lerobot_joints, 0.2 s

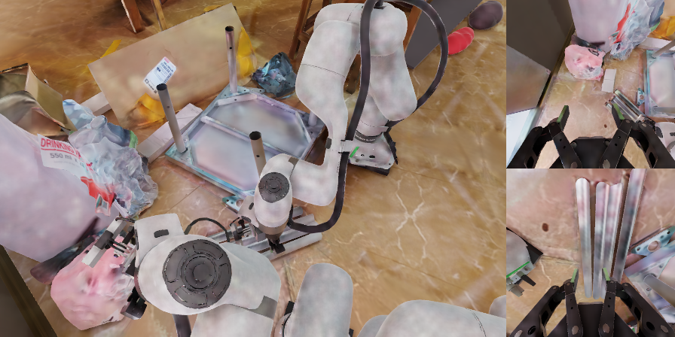R joints 32 27 41 -117 -23 136 43, 179 179 114, -3 1 -100, 72 -69 -3, 50. L joints 5 -63 6 -160 1 127 10, 351 441 412, 50 0 -87, 0 -100 0, 85. Camera 100 490 1024, 22 -50 -84, -92 -40 0
{"right_j1.pos": 32.4, "right_j2.pos": 27.3, "right_j3.pos": 41.3, "right_j4.pos": -117.1, "right_j5.pos": -23.1, "right_j6.pos": 135.8, "right_j7.pos": 43.1, "right_grip.pos": 58, "left_j1.pos": 5.0, "left_j2.pos": -62.9, "left_j3.pos": 5.7, "left_j4.pos": -159.8, "left_j5.pos": 0.9, "left_j6.pos": 126.6, "left_j7.pos": 10.4, "left_grip.pos": 99}

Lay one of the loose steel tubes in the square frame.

{"right_j1.pos": 36.8, "right_j2.pos": 30.5, "right_j3.pos": 38.4, "right_j4.pos": -115.3, "right_j5.pos": -27.2, "right_j6.pos": 137.0, "right_j7.pos": 47.8, "right_grip.pos": 58, "left_j1.pos": 5.0, "left_j2.pos": -62.9, "left_j3.pos": 5.7, "left_j4.pos": -159.8, "left_j5.pos": 0.9, "left_j6.pos": 126.6, "left_j7.pos": 10.4, "left_grip.pos": 100}
